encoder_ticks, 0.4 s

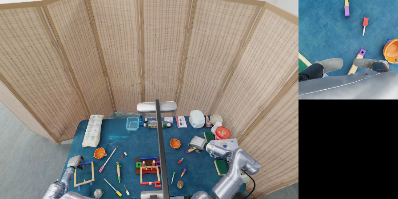R joints 50 -46 -11 -83 -113 52 20, 398 -332 185, -13 6 -99, 67 74 -5, 18, tips -10 101 114, -23 125 133, -28 81 85, -45 83 78, -63 85 73. L joints -22 -70 3 -60 77 47 -30, 377 511 53, 14 -46 -88, 96 26 1, 12, tips -6 95 114, 14 112 143, 16 84 79, 34 90 74, 51 88 66. Camera -97 30 1247, 69 -3 -72, -4 -100 0
2619,1530,1918,1106,767,2645,2271,18,-10,101,114,-23,125,133,-28,81,85,-45,83,78,-63,85,73,1803,1254,2077,1371,2923,2581,1711,12,-6,95,114,14,112,143,16,84,79,34,90,74,51,88,66

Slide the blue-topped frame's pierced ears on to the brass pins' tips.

2619,1530,1918,1106,767,2645,2271,24,-10,101,114,-23,125,133,-28,81,85,-45,83,78,-63,85,73,1763,1379,2004,1029,2723,2626,2015,0,-6,95,114,14,112,143,16,84,79,34,90,74,51,88,66
